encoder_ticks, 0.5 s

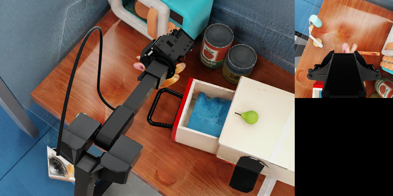R joints 10 20 -2 24 78 -110, 341 123 162, -15 38 -91, 91 41 2, 38. Camera 28 -131 915, 32 26 -91, 63 -77 0
2163,2276,2027,2325,2936,791,38

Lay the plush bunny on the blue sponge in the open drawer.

2004,2273,2019,2401,2991,889,0
